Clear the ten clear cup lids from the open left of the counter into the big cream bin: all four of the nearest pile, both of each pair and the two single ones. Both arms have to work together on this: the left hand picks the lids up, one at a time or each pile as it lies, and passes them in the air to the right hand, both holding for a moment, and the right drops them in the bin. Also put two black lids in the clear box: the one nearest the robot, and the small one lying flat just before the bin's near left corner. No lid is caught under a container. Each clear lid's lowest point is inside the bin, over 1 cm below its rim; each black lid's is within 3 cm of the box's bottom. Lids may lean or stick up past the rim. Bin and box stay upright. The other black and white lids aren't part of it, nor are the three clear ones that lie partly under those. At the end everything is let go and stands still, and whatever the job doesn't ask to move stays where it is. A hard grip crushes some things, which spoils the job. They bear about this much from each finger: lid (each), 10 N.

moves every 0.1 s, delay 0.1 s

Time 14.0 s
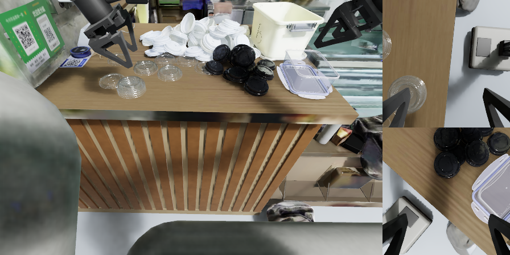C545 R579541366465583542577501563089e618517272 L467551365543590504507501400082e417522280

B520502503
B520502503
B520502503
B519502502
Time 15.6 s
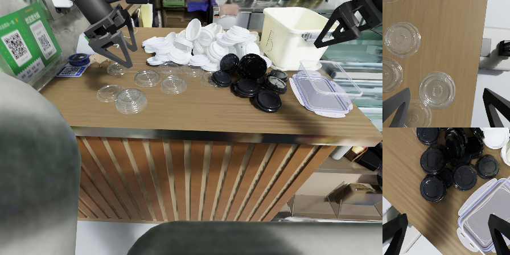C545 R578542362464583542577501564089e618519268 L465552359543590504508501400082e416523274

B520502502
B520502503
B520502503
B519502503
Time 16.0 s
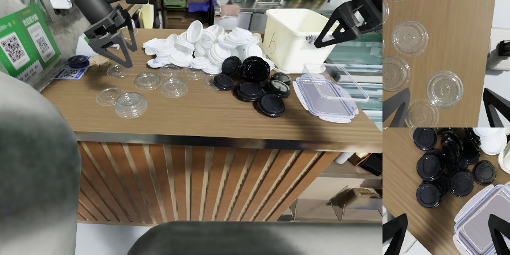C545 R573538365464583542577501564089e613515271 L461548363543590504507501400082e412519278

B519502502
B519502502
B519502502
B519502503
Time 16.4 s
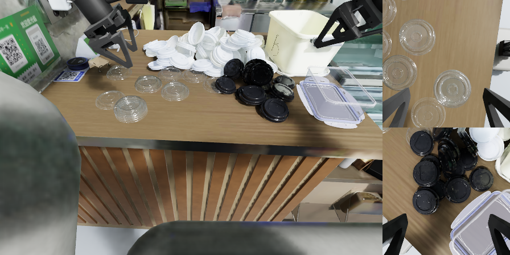C545 R583544361464583542577501564089e622521267 L471554359543590504507501400082e421525274

B520502503
B520502503
B520502502
B520501502
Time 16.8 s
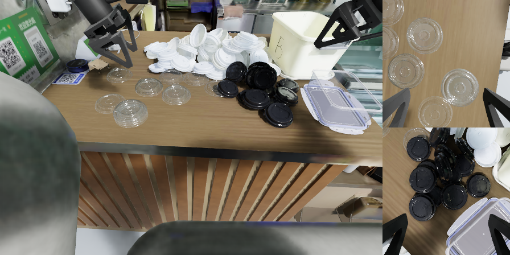C546 R576543361465583542577501564089e615519267 L464553360543590504507501400082e414524274

B519501502
B519501503
B519502503
B519502502
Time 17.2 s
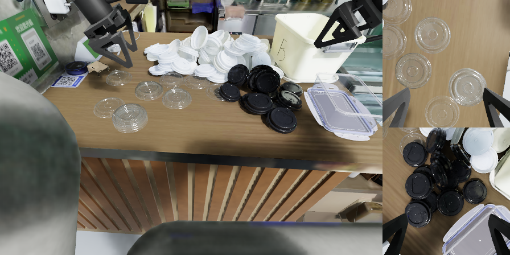C545 R575541364464583542576501565089e616517271 L463551360543590505509501400082e415522274

B520502502
B520502502
B520502503
B515502502
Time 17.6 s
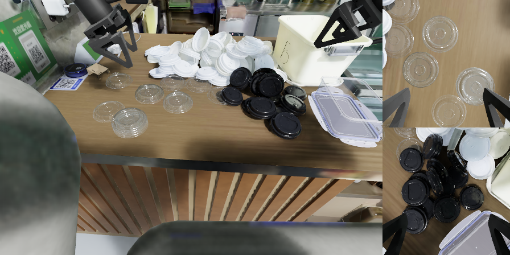C546 R577542362464583542577501564089e617519269 L465553360543590504508501400082e416523274

B509501501
hold
hold
hold
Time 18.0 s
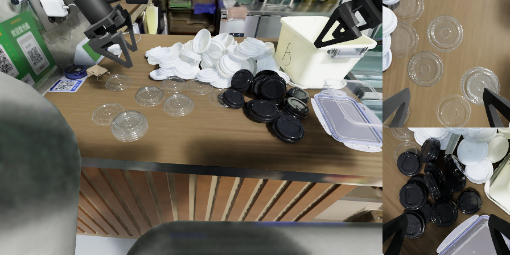C545 R577541362465583543578501563089e616518267 L465551361543590503506501400082e414522276

hold
R496506493
R492512486
R489519480
R490523478e505486476
R491526477497503498500e502481478
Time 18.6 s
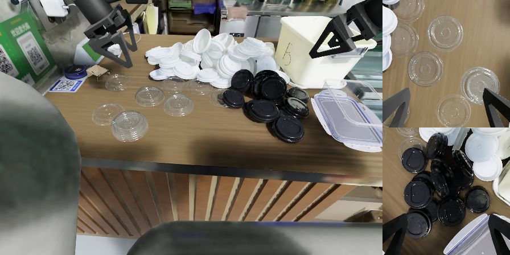C545 R573546356464583543578501563089e617518264 L465551361543590503506501400082e414522276

R494524476495506496500
R490520479496506496500
R487521480497506497500
R490523481496507496500
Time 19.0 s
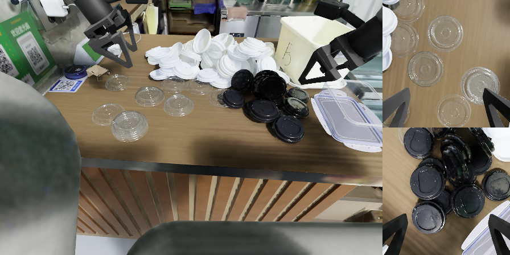C545 R569557347471587540582502557089e618514259 L465551361543590503506501400082e414522276

R491524482496506496500
R490524485497506497500
R490524487497505498500e490485497
R493511493498503498500
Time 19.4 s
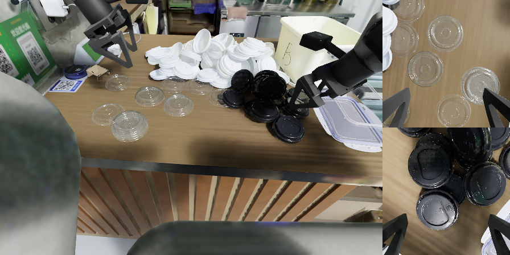C545 R566571339479592534588502548089e617514258 L465551361543590503506501400082e414522276

R498499504502503497500
R497500506503504498500
R498508501500503498500
R499500504501502498500
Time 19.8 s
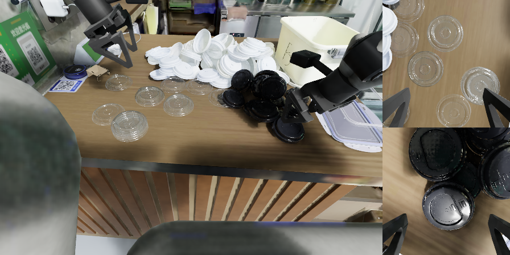C545 R564577336482593531590503544089e612508257 L465551361543590503506501400082e414522276

R499497507503501499500e492489500
R499502503
R499503503
R499503503
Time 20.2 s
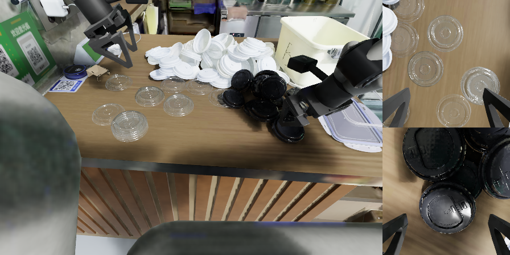C545 R564579337484593533591501542089e610505258 L465551361543590503506501400082e414522276

R499506501e494493501
R499507500e493492501
R500499503
R498492507503499500500
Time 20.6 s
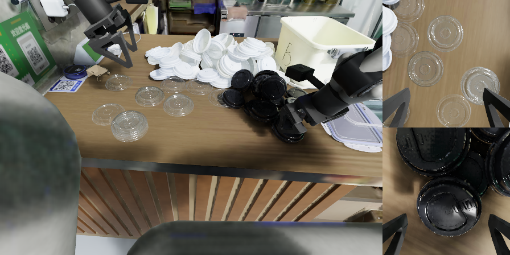C545 R564583336484594531591501542089e609504258 L465551361543590503506501400082e414522276

R500497503
R500498503
R500498503
R500498503
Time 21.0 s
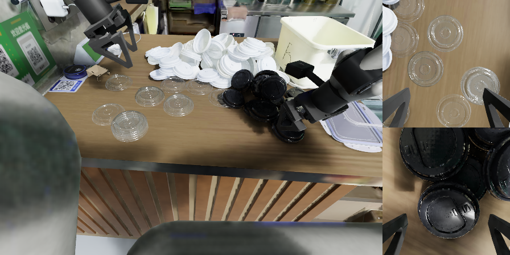C545 R564582336484593532591501542089e608503258 L465551361543590503506501400082e414522276

R500498502
R500498502
R500497501
R500498501
hold
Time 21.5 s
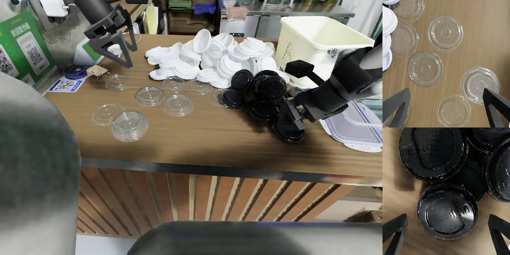C545 R564582337484593533591501543089e608503258 L465551361543590503506501400082e414522276

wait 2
R500507501
R500515502
R499519501
R499521497 Le502488497
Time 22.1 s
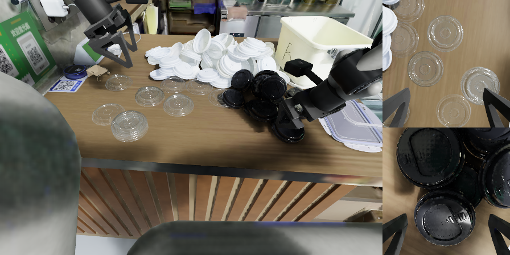C545 R564583339484592535590499543089e608504259 L465551361543590503506501400082e414522276

R500517497e494497505 Le503486496
R501514498e493494504 L498496501
R500505500500500499495 L498491503
R499499502501500500495
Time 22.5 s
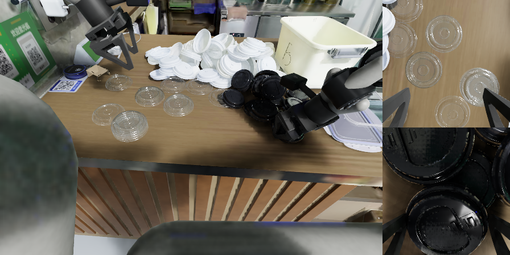C545 R564590338484593533591500542088e607504261 L465552361543590503506500400082e415520276

R500502498499500500495 L500502499
R501502498499500500495
R501502498499501499495
R501502498499500499495
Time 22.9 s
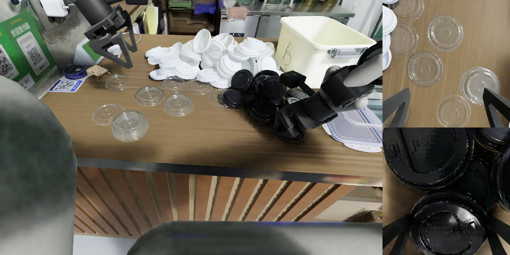C545 R564589339484593534590500543081e607504261 L465551361543590503506500400082e415519276

R501502497499500500495
R501502497499500500495
R501496498499500500508 L495503495499502499500
R500489499 L489506491499504499500
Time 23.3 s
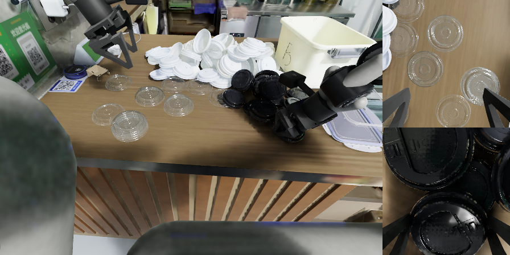C545 R564589338484593534590500543081e607503261 L465551361543590503506501400082e415519275

R502476499 L487509489498504499500
R502466502 L491513487497505499500e497492488
R507460505501497499500e493482486 L495512487498505499500e498491489
R510463504499493498500e492482488 L494510489499504499500
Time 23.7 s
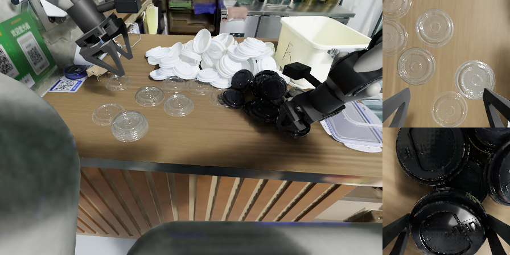C545 R564582338484593532590501544081e606501259 L461556357545589497499498400082e413517271

R518466506499491496500 L494506491500504499500
R519469507498490497500 L496510489499505499500
R525474508498490497500 L497514487498505499500
R529477508498491497500 L498514487498506499500
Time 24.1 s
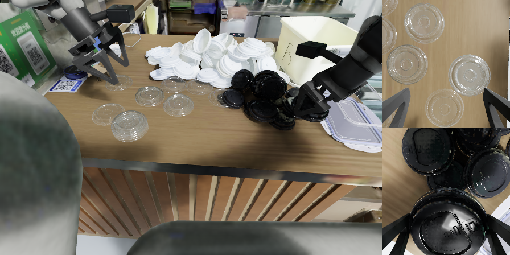C545 R571570339483595526583500555081e604496255 L458558353546589495493498400082e412515267

R532483508498492497500 L498514487498505499500
R532484508498491497500 L499516486497505499500
R532488508498491497500 L499515487498505499500
R532489510499491498500 L499515487498506499500
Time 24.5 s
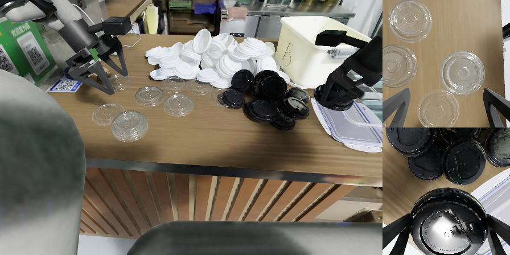C545 R583565341484597519575500566081e604495254 L457562349546588491486497401082e411515265

R533493510498491498500 L500515487498506499500
R534497508498491497500 L501516487497505499500
R520499505499495498500 L502511491498503499500
R515502504499495499500e505505502 L503513491498503499500
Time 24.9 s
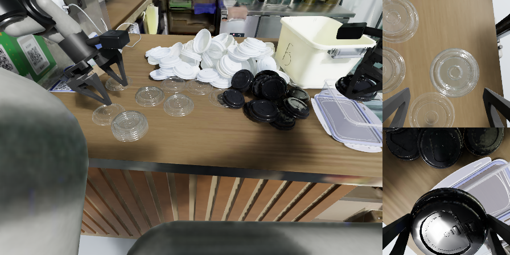C545 R596563345486598515567498574081e604496254 L456567345546588486480495402082e411515263

R516504504498494499500e505506504 L503515491499504499500
R520506504498494499500 L503518489498504499500
R513504502499497499500 L502513492498503500500
R508504502499497499500 L504510495500501500500
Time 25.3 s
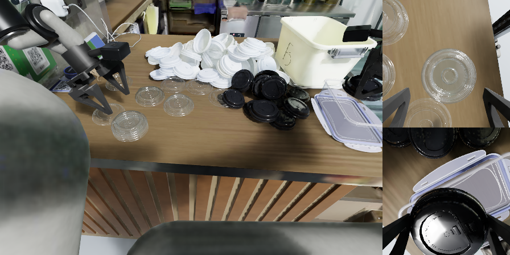C545 R602564346486598512561499579081e605497255 L456572343547587484476494403082e410516263

R506505502499497499500 L505509497e502496499
R507507502499497499500 L504510496
R505507501500497500500 L503506499501501500500
R505507501500497500500 L504499504504501500500
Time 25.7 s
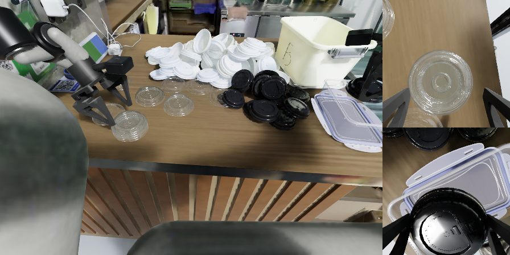C545 R605566347487599510559499581081e606498255 L457577340548586482476492403082e411516262

R506507501499498499500 L503503500
R506506501499498499500 L503505498
R504504501 L503504498
R501502501 L503503498
